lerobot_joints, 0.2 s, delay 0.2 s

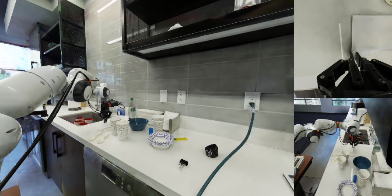R joints 36 61 11 -47 -11 105 -47, 590 519 27, -2 -2 -100, -100 -4 2, 9. Camera 112 -436 347, 73 67 -10, 68 -74 0
{"j1.pos": 36.1, "j2.pos": 60.6, "j3.pos": 11.3, "j4.pos": -47.4, "j5.pos": -11.1, "j6.pos": 105.4, "j7.pos": -46.6, "grip.pos": 10}

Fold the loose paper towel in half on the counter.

{"j1.pos": 36.0, "j2.pos": 61.0, "j3.pos": 11.3, "j4.pos": -47.0, "j5.pos": -11.2, "j6.pos": 106.6, "j7.pos": -48.2, "grip.pos": 0}
